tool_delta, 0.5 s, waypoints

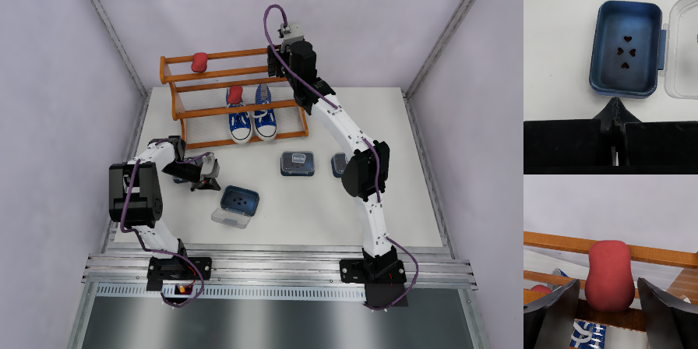R 46 645 767, -31 11 94, 95 0 31, 64. L -160 892 422, 84 54 -11, -12 -1 -99, 0. Camera 960, -1 88 47, 100 1 0

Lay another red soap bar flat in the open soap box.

R507500493500498500465 L500500500500500500500
